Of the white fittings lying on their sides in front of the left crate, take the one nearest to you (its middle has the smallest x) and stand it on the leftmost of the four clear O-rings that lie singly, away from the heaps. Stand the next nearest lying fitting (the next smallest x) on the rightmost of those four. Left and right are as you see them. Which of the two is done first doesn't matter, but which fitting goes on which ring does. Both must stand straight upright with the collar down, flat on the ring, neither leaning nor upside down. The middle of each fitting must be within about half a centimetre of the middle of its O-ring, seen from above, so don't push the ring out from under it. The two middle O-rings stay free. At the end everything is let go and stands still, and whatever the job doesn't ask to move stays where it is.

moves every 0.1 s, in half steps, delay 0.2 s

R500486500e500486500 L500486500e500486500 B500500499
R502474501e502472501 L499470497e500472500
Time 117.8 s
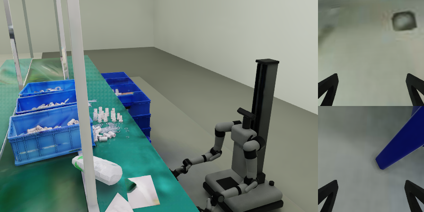C520 R515861758428567483461481590089e627805794 L567863634438569464467519592089e670805685

R502464501e502462501 L499460497e500462500
R502460501e500458500 L501456498e500458500
R500458500e500458500 L501456498e500456500
R500458500e500456500 L499454497e500456500
R502460501e502458501 L498454499e500456500
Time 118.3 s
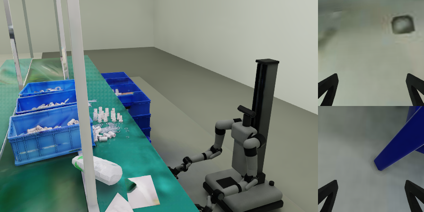C520 R515856759428567483461481590090e627800794 L566858634438569464467519593089e670800685

R502458501e502458501 L498454499e500456500
R502458501e502458501 L498454499e500456500
R500458500e500456500 L498456499e500456500
R502458501e500456500 L500456500e500456500
R502460501e502456501 L500456500e500456500
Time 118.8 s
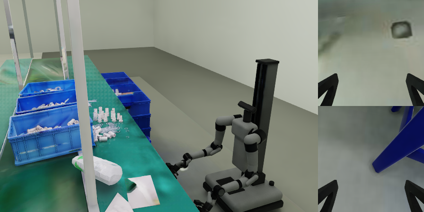C520 R515846759428567483461481590090e627791794 L566848634438569464467519593089e670791685

R502460501e502458501 L500456500e500458500
R502460501e502458501 L500456500e500458500
R502460501e502458501 L498454499e500456500
R502460501e502456501 L499454497e500456500
R502460501e502456501 L499454497e500456500
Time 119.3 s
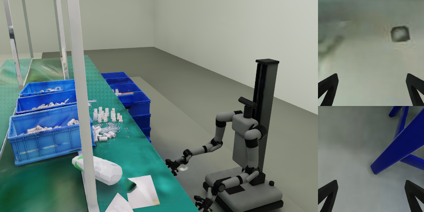C520 R515838759428567483461481590090e627782794 L566840634438570464467519593089e670782685

R502460501e500456500 L500454500e500456500
R502460501e502456501 L500456500e500456500
R502458501e502458501 L499454497e500456500
R502458501e502458501 L499454497e500458500
R501460503e500456500 L498456499e500458500
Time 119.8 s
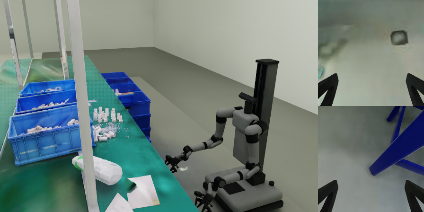C520 R515829759428567483461481590090e627773794 L566831634438570464467519593089e670773685

R499458502e500456500 L500456500e500456500
R501458503e500456500 L501454498e500456500
R502458501e500456500 L500456500e500456500
R502460501e500456500 L498454499e500456500
R502460501e500458500 L499456497e500458500
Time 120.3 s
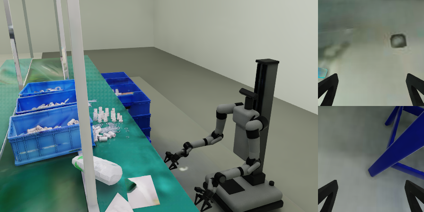C520 R515821758428567483461481590090e627765794 L566823634438570464467519593089e670765685

R502460501e500458500 L501456498e500458500
R502460501e500456500 L501456498e500458500
R500458500e500456500 L499454497e500456500
R502458501e500456500 L499454497e500456500
R502460501e502456501 L501454498e500456500
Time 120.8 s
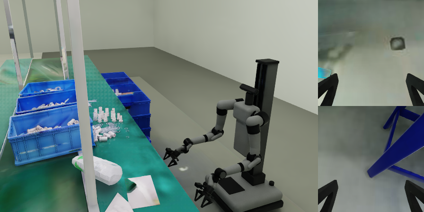C520 R515812758428567483461481590090e627757794 L566814634438570464467519593089e670757685

R502460501e500456500 L501456498e500456500
R502460501e500458500 L499454497e500456500
R502458501e500458500 L499454497e500458500
R502460501e500458500 L501456498e500458500
R500458500e500456500 L499454497e500456500
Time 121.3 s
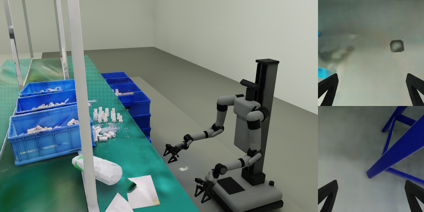C520 R515802758428567483461481590090e627747794 L566805634438570464467519593089e670747685

R502458501e500456500 L499454497e500456500
R502460501e500456500 L499454497e500456500
R502460501e500456500 L501456498e500458500
R502460501e500458500 L501456498e500458500
R502460501e500458500 L501454498e500458500
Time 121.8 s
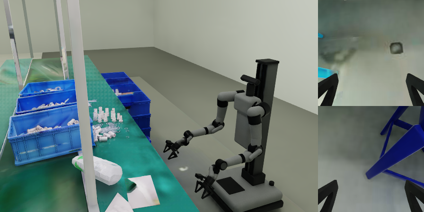C520 R515794758428567483461481590090e627738794 L566796634438570464467519593089e670738685

R502460501e500456500 L499454497e500456500
R502460501e500456500 L499454497e498456499
R500458500e500456500 L498454499e500456500
R500458500e500458500 L499454497e500458500
R502458501e500458500 L498454499e500458500
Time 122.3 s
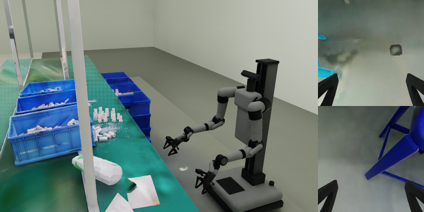C520 R515785758428567483461481590090e627729794 L566787634438570464467519593089e670729685

R502458501e502456501 L499454497e500456500
R500458500e500456500 L501456498e500456500
R500458500e500456500 L501454498e500456500
R500458500e500456500 L501454498e500456500
R502458501e500456500 L499454497e500456500
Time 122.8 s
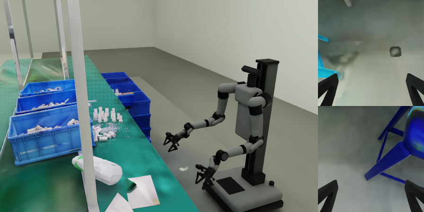C520 R515777758428567483461481590090e627722794 L566779634438570464467519593089e670722685

R502460501e502458501 L499456497e500456500
R502458501e500458500 L499454497e500458500
R500458500e500456500 L500456500e500458500
R500458500e500456500 L501454498e500456500
R502458501e500456500 L499454497e500456500
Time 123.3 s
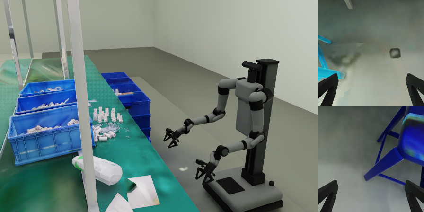C520 R515768758428567483461481590090e627712794 L566770634438570464467519593089e670712685

R502470501e502468501 L498466499e498468499
R500484500e500482500 L499480497e500482500
R500494500e500492500 L499492497e500494500
Re500496500 L501496498e500496500
Re500496500 L500496500e500496500
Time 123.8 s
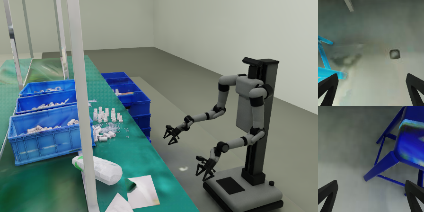C520 R515761758428567483461481590090e627706794 L566764634438570464467519593089e670705685

Re500496500 L499496497e500496500
L498494499
L498496499
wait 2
L500496500
L498494499
L498496499
hold
R500484500e500484500 L500484500e500484500
R500472500e500470500 L501468498e500470500
R499460502e500460500 L500458500e500460500
R499458502e500458500 L499456497e500458500
R499458502e500458500 L499454497e500458500
R499456502e500456500 L501456498e500458500
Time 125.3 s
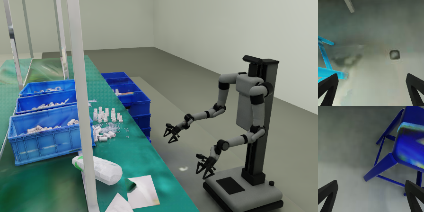C520 R515757758428567483461481590090e627701794 L567759634438570464467519593089e670701685

R499456502e500456500 L500456500e500456500
R499456502e500456500 L500454500e500456500
R499456502e500456500 L501454498e500456500
R499456502e500456500 L499454497e500456500
R499456502e500458500 L499454497e500456500
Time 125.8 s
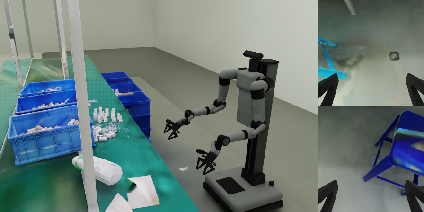C520 R515748758428567483461481590090e627693794 L567750634438570464467519593089e670693685

R499456502e500458500 L501454498e500458500
R499456502e500456500 L500456500e500458500
R499456502e500456500 L498454499e500456500
R499458502e500456500 L499454497e500456500
R499458502e500456500 L501456498e500456500
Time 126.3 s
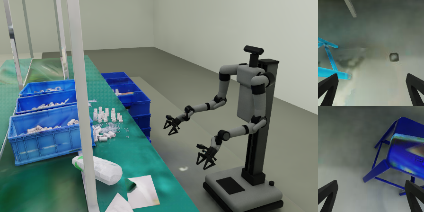C520 R515739758428567483461481590090e627684794 L566741634438569464467519593089e670684685

R499458502e500456500 L501456498e500456500
R499458502e500456500 L501454498e500456500
R499458502e500458500 L500454500e500458500
R499458502e500458500 L500456500e500458500
R499458502e500458500 L499456497e500456500
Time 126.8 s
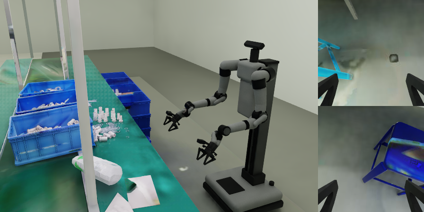C520 R515731758428567483461481590090e627676794 L566733634438569464467519593089e670676685

R499456502e500456500 L499454497e500456500
R501456503e499456502 L500454500e500456500
R499456502e500456500 L501454498e500456500
R499468502e500466500 L501466498e500466500
R499482502e500482500 L501480498e500480500
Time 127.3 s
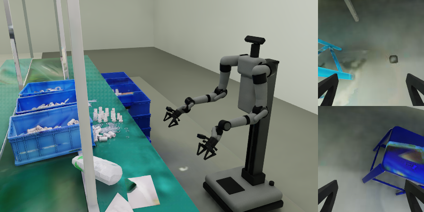C520 R515722758428567483461482590090e627667794 L566724634438569464467519593089e670667685

R501494503e500492500 L501492498e500492500
Re500494500 Le500494500
Re500494500 Le500494500
Re500494500 Le500496500
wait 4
R497490503499500502500 L500496500497506497460
R493484508500502504500 L500494500491514494460
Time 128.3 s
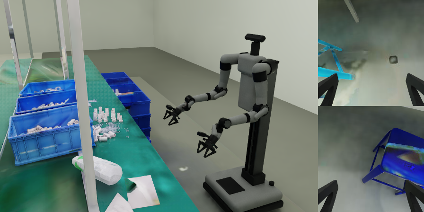C520 R515719758428567483461481590090e627664794 L566721634438569464467519593089e670663684

R489476513499502508500 L499484497484524492475
R488474519499502508500 L498474495478532489500
R486470525500504511500 L500458494474542485500
R485466522499504513500e513504501 L505448493468548483500
R486460525499504513500 L509440488466550482500
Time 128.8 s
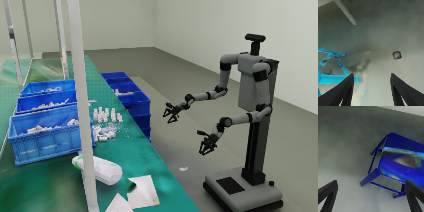C520 R513714760425563483463480591090e627664795 L567719635437571469487530594048e674660677

R485458526499504514500 L513438488467550480500
R485450522498502516500 L517434490467552480500
R486448531500502515500 L519432490466552482500
R487444533502502518500 L523436492466552482500
R488442530502502518500 L526440495466552482500
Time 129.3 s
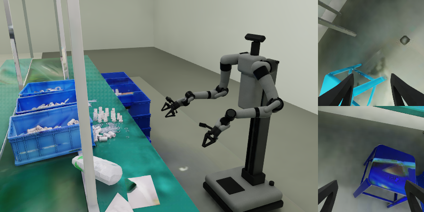C520 R509703766417553485468477592090e630665797 L570705635437574478534552579048e682645659

R490442530502502518500e518504503 L529444497466552482500
R491438529501502520500e516506502 L532448495467550480500
R493438528501502520500 L534456496467550480500
R497440523502502518500 L533460498467552480500
R499434530502502518500 L533466498467552480500
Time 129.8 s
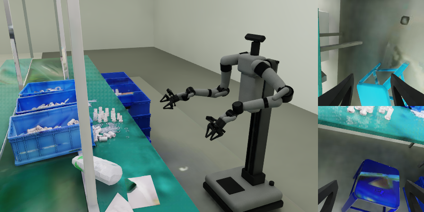C520 R506688774410541487474472592090e633665800 L576693635440579485568560543048e688625646

R500432526503500519500 L533470498467552480500
R502434522503500519500 L532478500469552481500
R505436521503500519500 L530484501469550479500
R508436518503500519500 L528488500468550479500
R509438516503500519500 L523490501467552480500
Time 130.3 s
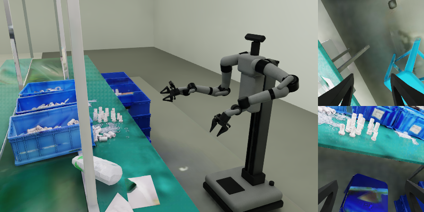C520 R506670780404524488480466592090e636666803 L585685636448585489585550486048e692607642

R509442514502500516500e513502501 L519494497469550481500
R509446514503500514500e513502501 L515498495469550481500
R509450510503500514500 L508498490466550482500
R510456506504498512500 L503498497469550481500
R510460506504500510500 L501500498474542483500
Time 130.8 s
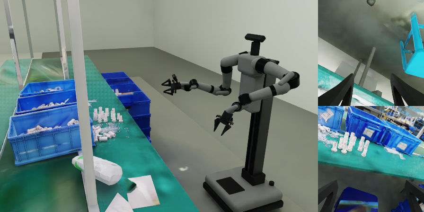C520 R508655783401510488485462591090e638666805 L591685636459590486574524437048e691603642

R510462506504500510500 L496498494477534489500
R509468506503500510500 L496498494481526493500
R508474507503500508500 L497500497488520493500
R505486504 L496498494493510497500
R502494505 L495496496
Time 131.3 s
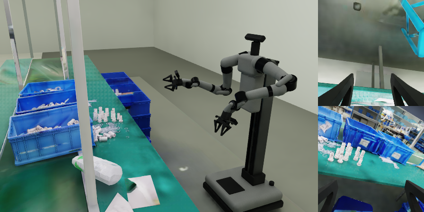C520 R510646784401503487487459590090e640666806 L591686636464592481552503415048e688607642

L498494495
L498496495
L497496497
R499498502 L497496497
R499498502 L500496496
L498496495
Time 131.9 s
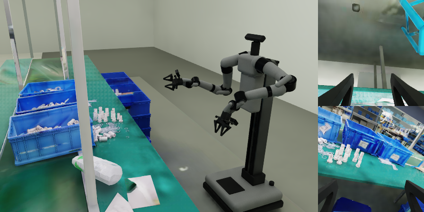C520 R511645784401501487488458590090e640666807 L591686636465592481548500413048e688607642

L497496497
L497496497
L498496495
L498496495
L498496495
L498496495
L498496495
L498496495
L498496495
L499496497
hold
B504502495
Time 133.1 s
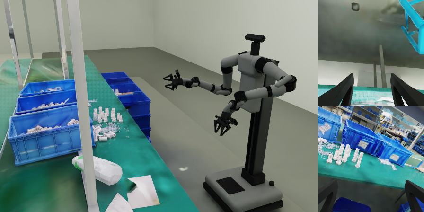C520 R511645784401501487488458590090e640666807 L591686636465591480548500412048e687607642

B509505491
B513507488
B515509487
B516510487
B516510487
B516510487
B516510487
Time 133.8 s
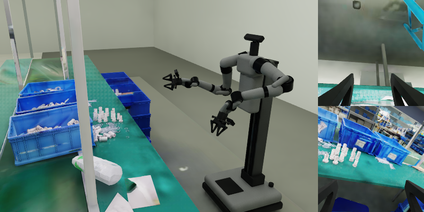C520 R509645786400501490491458590090e639666805 L585686635464591481546500411048e682607639

B516510487
B516510487
B516510487
B517510487
B517510487
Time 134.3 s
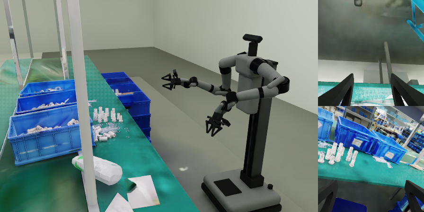C520 R507645787400501494494458591090e638666801 L578686634463591482543500410048e675607634

B517510487
B516511487
B516511487
B516511487
B516510487
